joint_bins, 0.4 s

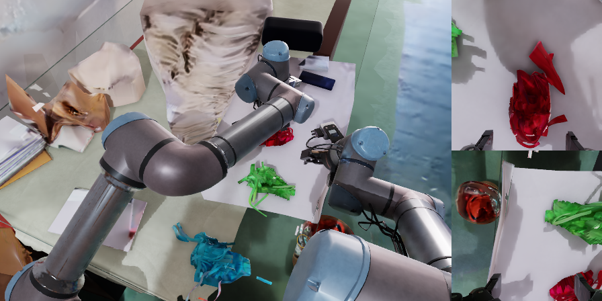R joints 83 -74 111 -150 -75 -6, 641 -161 136, 40 21 -89, -7 98 19, 87. L joints 64 -35 44 -107 -96 34, 826 -7 96, 7 -16 -98, 87 49 -1, 87. Camera 7 -44 953, 59 17 -79, 28 -96 0

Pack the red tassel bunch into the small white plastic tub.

128 127 129 128 128 127 254 128 129 126 129 127 130 255
